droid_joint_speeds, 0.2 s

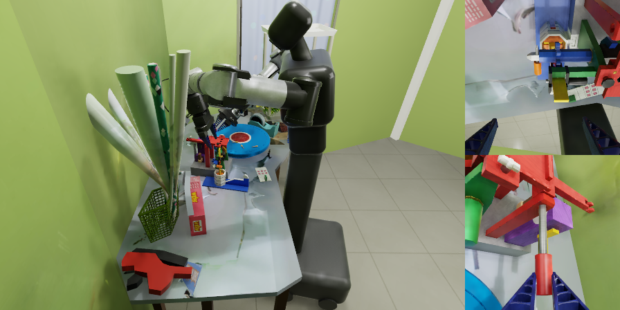R joints -38 -75 63 -119 -19 9 -103, 398 -100 175, 50 71 -50, 71 0 70, 16. L joints -104 54 -93 -82 121 87 42, 346 142 252, -27 0 -96, 0 -100 0, 81. Camera 58 1124 886, 17 -81 -57, -98 -20 0

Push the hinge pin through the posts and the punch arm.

[-0.01, 0.05, -0.01, -0.04, 0.01, 0.09, 0.00, 1.00, 0.00, 0.00, 0.00, 0.00, 0.00, 0.00, 0.00, 0.20]
